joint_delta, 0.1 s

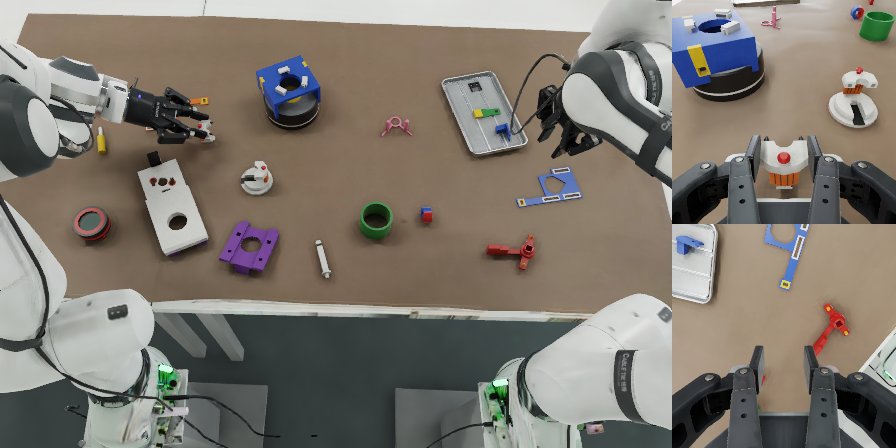R joints 33 -36 -25 -139 -15 106 78, 384 -384 247, 0 0 -100, -87 -49 0, 37. L joints 17 16 -9 -126 -63 110 139, 528 312 72, 6 -86 -50, -100 -7 0, 43. Camera -181 9 1031, 44 0 -90, 3 -100 2

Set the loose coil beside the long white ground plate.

R500500500500500500500501 L500511500502499505508460
